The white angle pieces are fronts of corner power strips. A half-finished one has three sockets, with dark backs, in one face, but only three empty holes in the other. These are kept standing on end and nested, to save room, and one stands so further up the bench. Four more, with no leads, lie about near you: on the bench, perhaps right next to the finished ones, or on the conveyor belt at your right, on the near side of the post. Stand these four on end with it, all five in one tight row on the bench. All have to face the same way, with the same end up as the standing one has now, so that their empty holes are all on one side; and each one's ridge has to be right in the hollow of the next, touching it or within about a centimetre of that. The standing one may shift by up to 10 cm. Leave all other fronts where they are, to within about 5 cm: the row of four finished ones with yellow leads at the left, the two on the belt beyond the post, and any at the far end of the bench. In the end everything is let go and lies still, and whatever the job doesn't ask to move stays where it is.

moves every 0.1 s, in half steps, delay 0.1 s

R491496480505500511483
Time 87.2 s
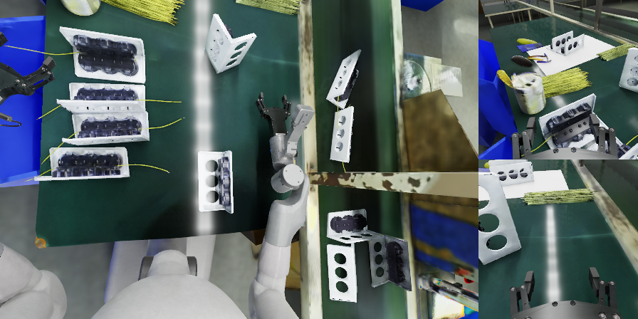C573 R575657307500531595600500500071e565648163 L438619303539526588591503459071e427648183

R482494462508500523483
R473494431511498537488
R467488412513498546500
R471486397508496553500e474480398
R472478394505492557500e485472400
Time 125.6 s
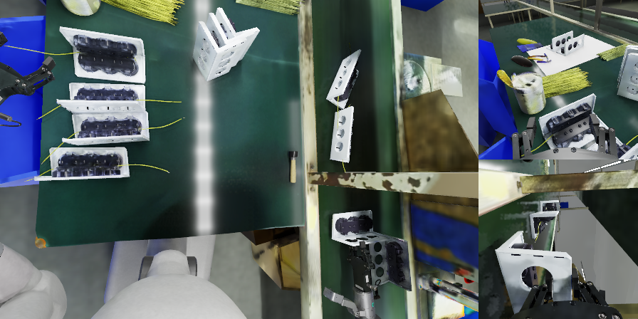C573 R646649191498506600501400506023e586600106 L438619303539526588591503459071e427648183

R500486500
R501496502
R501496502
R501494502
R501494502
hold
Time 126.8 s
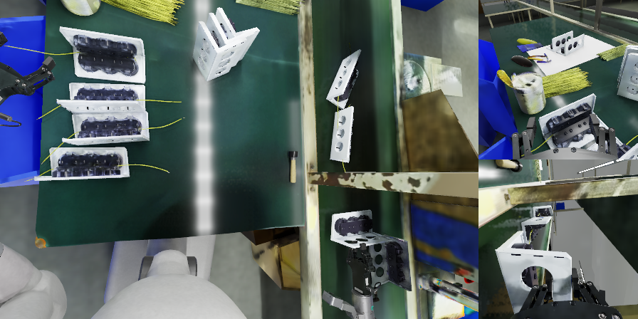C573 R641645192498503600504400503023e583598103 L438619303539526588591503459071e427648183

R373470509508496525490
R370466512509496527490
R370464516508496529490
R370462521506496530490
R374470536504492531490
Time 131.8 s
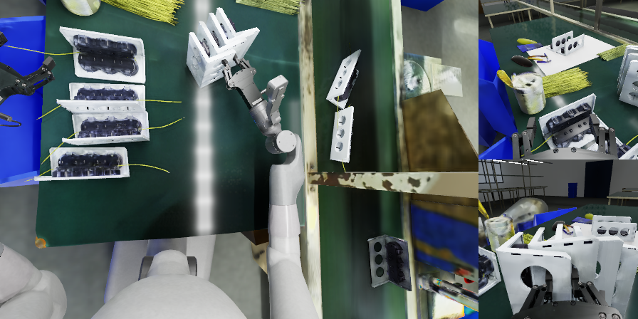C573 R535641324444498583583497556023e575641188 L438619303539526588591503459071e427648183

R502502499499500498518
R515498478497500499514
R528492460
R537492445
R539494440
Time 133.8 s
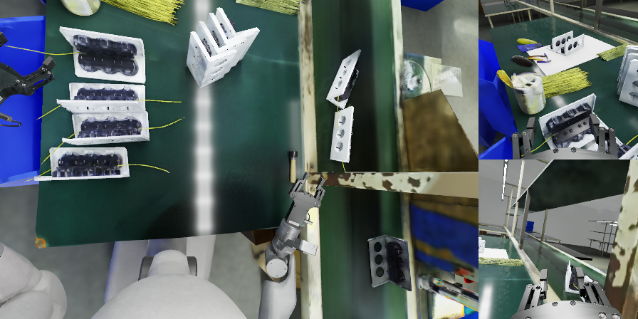C573 R596631242530465588589478460036e554626112 L438619303539526588591503459071e427648183

R597472413512530493500
R611470429512534493500
R621470442515538494500
R626464455519544494500e513538536
R629462460520548496500e520550548
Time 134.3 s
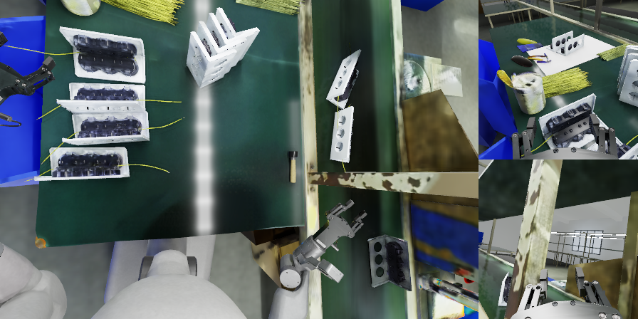C573 R624623222554452569570480432036e554625112 L438619303539526588591503459071e427648183

R621462468521550498500
R620462464523552499500
R611466459524554501500
R605470455522556501500e530552590
R595478453522556506500e537542591
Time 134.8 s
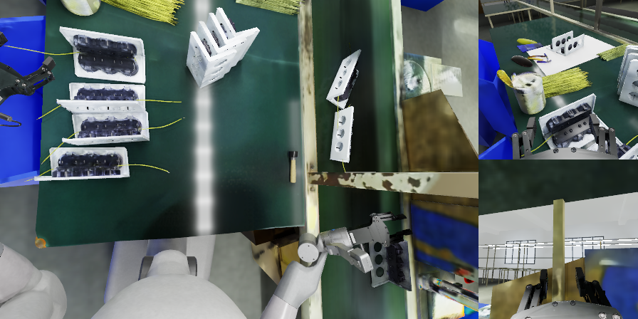C573 R655614211577442527530495405036e557639130 L438619303539526588591503459071e427648183

R587478454522554506500
R579486446522554510500
R578490443523552512500
R573496436522552517500
R570500431523550518500
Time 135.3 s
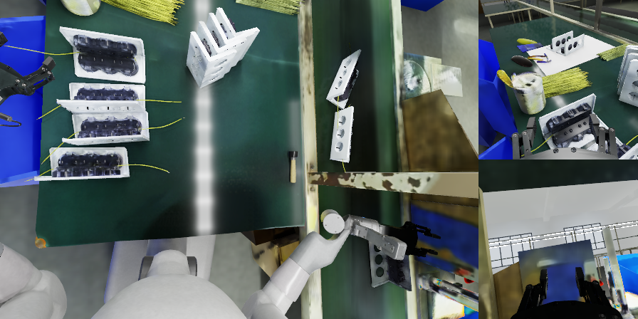C573 R676612196583450477481514403036e565647155 L438619303539526588591503459071e427648183

R566508422525548524500e524496616
R564516416527546528500e523486621
R557532419533540532500
R551536422534538533500
R543540434536534534500e545454600
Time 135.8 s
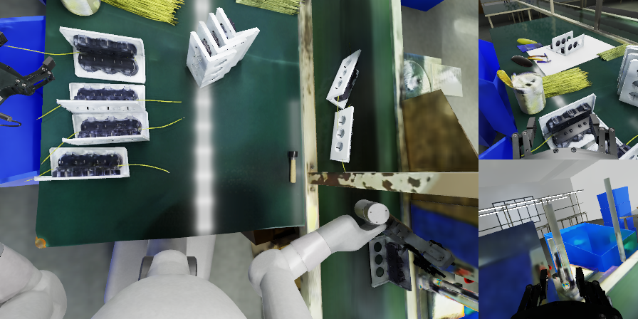C573 R692618176574481436440524424036e574643181 L438619303539526588591503459071e427648183

R538548447538530534500e545442605
R529562466543528534500
R523564473543528534500
R519566483539524531500
R516566487538522527500e557418552
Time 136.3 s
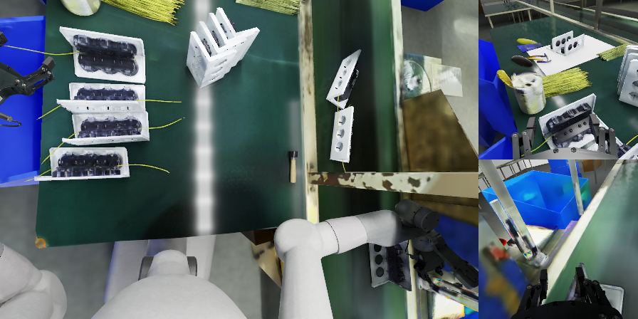C573 R700633165554527420416523451036e587629200 L438619303539526588591503459071e427648183

R511558491528516521500e544428542
R507550497522512517500
R503528497510506509500
R503506497
hold
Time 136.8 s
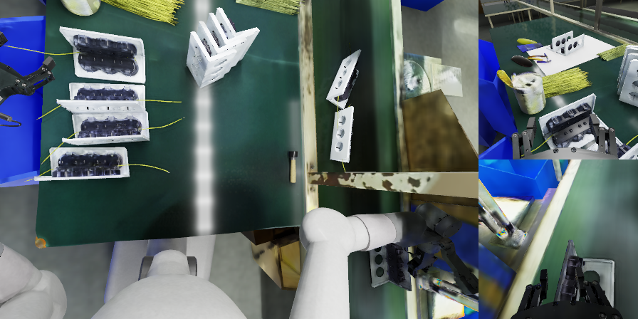C573 R702644163540548422408518465036e596617206 L438619303539526588591503459071e427648183

hold
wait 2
R504514494499502503500
R508530488500504504500
R507538482501506506500
R507538482501506506500e527474493
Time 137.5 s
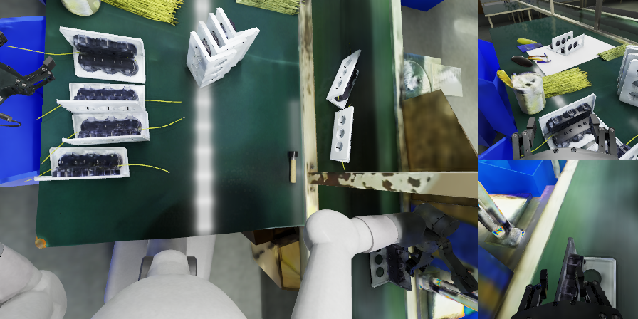C573 R703648162538549421407517466036e599616205 L438619303539526588591503459071e427648183

R506532484e519476498
R506530493
R506524489
R507520486
R503512492500502500477e509490496
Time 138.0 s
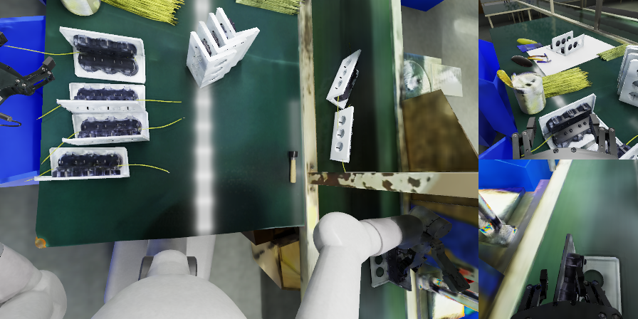C573 R705655158535550421406515468036e603613203 L438619303539526588591503459071e427648183

R501504497500502500477e505490502
R501502502500500500484
hold
hold
hold
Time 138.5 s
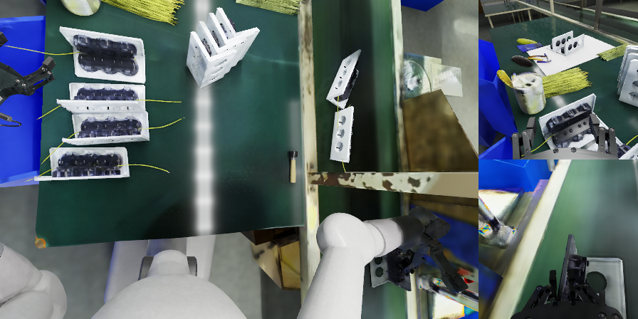C573 R705656157534549420406515469014e604612202 L438619303539526588591503459071e427648183

hold
hold
R499500503
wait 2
R500500500500500500486e500486511
R499500498500500500486e501484513
R498506505504502500493
R499504503503500501495
R501478502501498502495
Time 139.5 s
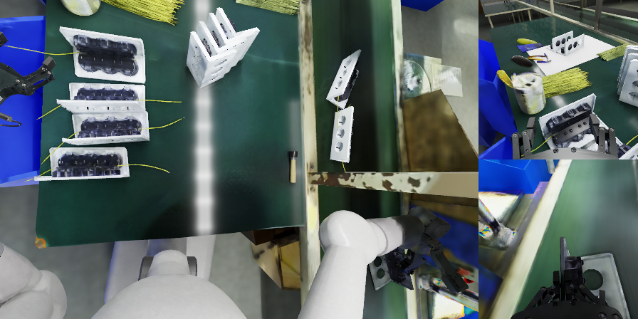C573 R705655157534549420406516469005e604610204 L438619303539526588591503459071e427648183

R501454502
R502440499498500496496
R501438493498500494500
R501462493e494478522
R501482493e499480513
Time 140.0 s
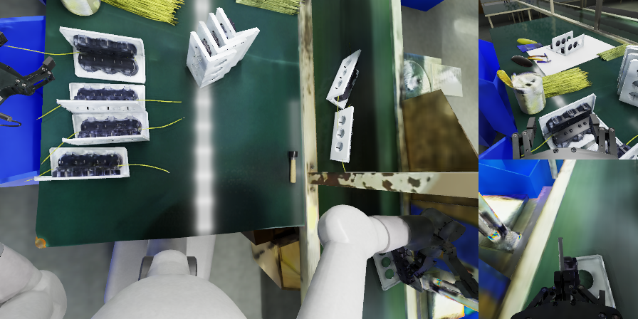C573 R705646158536549421407515468003e602608208 L438619303539526588591503459071e427648183

R499498498
R500494496
R501492493
R501492493
R500494496
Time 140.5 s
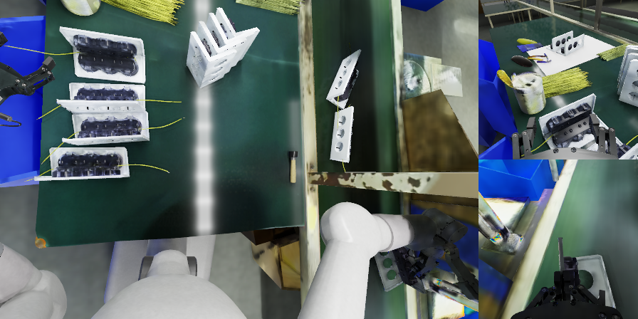C573 R705645158536549421407516468003e602606209 L438619303539526588591503459071e427648183

R500496496
R501498497
hold
hold
hold
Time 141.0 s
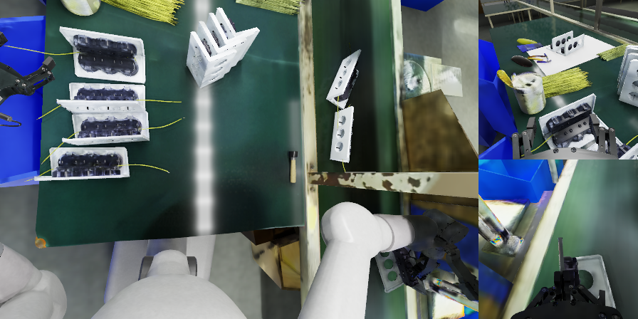C573 R705645157535549420407516468003e601606209 L438619303539526588591503459071e427648183

hold
R506488498493490503498
R512474493485480506498
R515458489475470513498
R519446488468462516498
R513436494463460516498
R504432500459460515498
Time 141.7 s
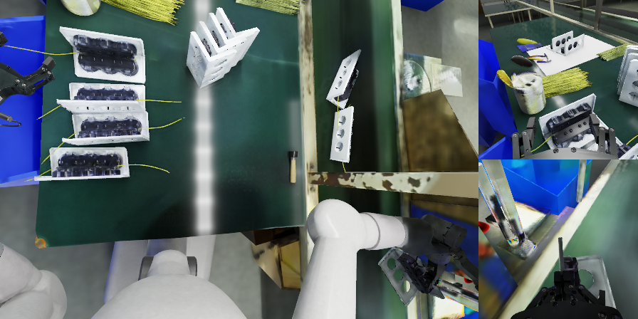C573 R710635156551539423417498444003e595612211 L438619303539526588591503459071e427648183

R497430512456462514498
R491430519454466513498
R485432530450466510498
R479436537449466509498
R474446546448468505498
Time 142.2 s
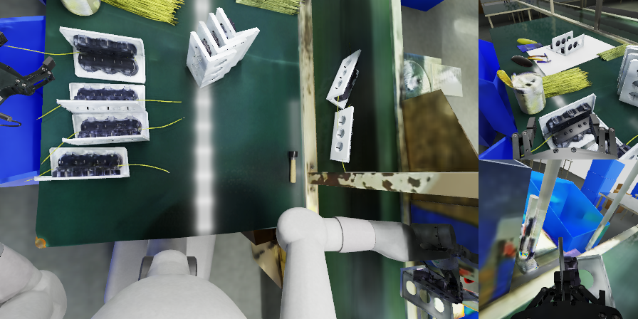C573 R709619161572518433443462428003e584628205 L438619303539526588591503459071e427648183

R473450549448470500498
R473462553447468499498
R472466556446468497498
R472478557446468495498
R475482559449466492498
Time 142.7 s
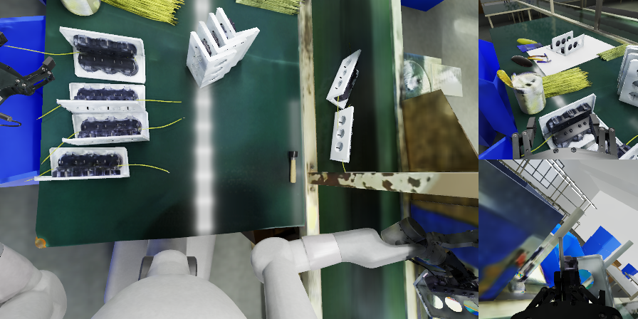C573 R703608175589491455462430439003e573643184 L438619303539526588591503459071e427648183

R479494557450464491498
R481502556450464491498e483510374
R481516556451462493498e485500374
R479520559453458492498
R472534557459456491498
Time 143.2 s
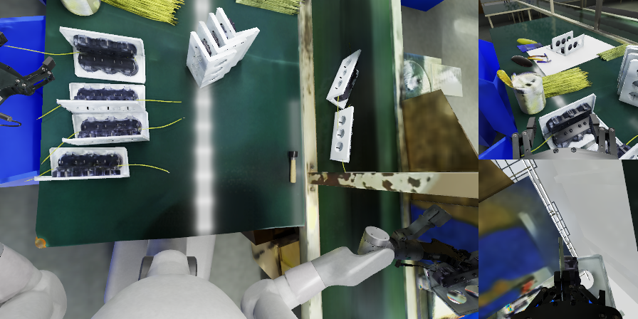C573 R698608191596473495473411463003e567647156 L438619303539526588591503459071e427648183

R466546558462454492498
R451558554465452493498
R442568547467450494498
R428574535473448498498
R417576525477446501498e491444404
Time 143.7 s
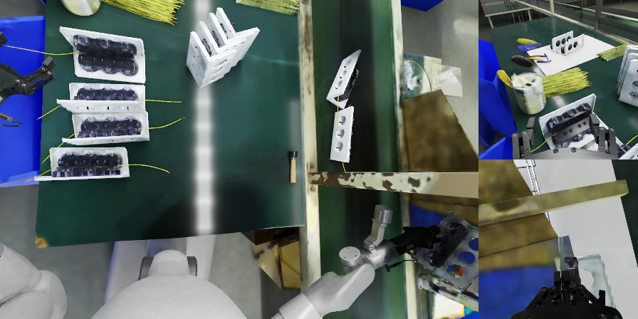C573 R686620207584472546479404481003e563640132 L438619303539526588591503459071e427648183

R402576509480446504498e491434404
R393576500479444507498
R382568488484446513498
R378558478486448517498
R371548473489450520498
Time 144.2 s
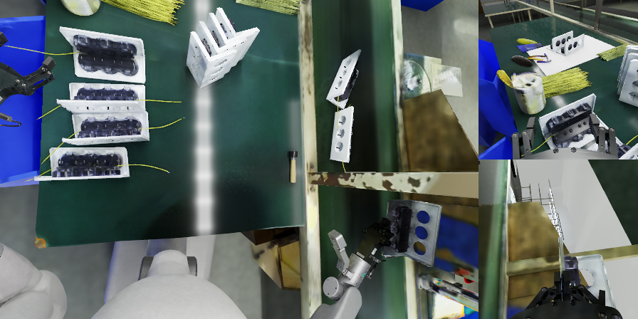C573 R659638210551487585494401489003e561624112 L438619303539526588591503459071e427648183

R369538469491450524498
R368528467490454528498
R368520465491458530498
R363512469492462532498
R364506471493466534498e498418466
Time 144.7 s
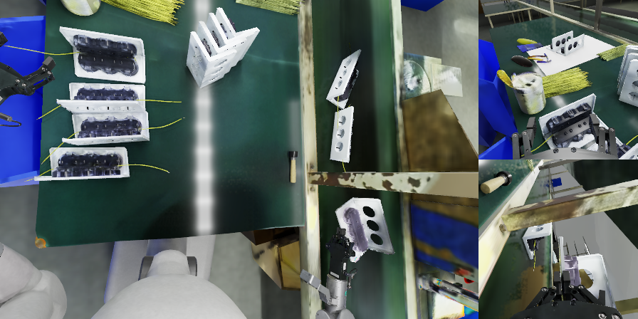C573 R624647204512502599520402500003e559607100 L438619303539526588591503459071e427648183

R362500492493468534498e509424475
R361498510494466533498
R367492540496466532498
R376488562497468529498
R425490543501480517498
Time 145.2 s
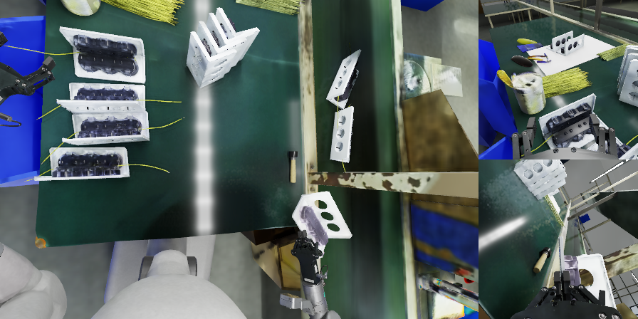C573 R590647207480507598545412515003e561594095 L438619303539526588591503459071e427648183

R475494513501494506498
R503496501
hold
R501496502
R501496502
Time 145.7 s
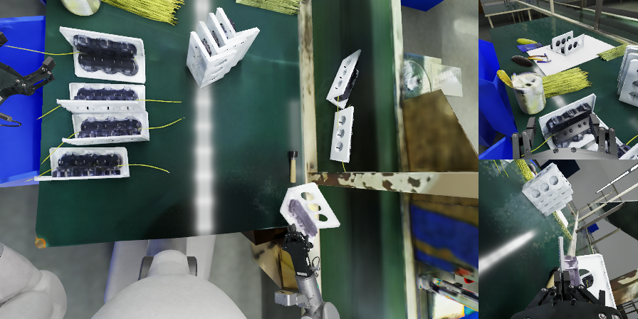C573 R583647210474506596549415518003e567593096 L438619303539526588591503459071e427648183

R501496502
R461492541498490512498
R419486580497478523498
R399478604496472526498
R410474610493476525498e591542550
R419468615491480524498e590546564
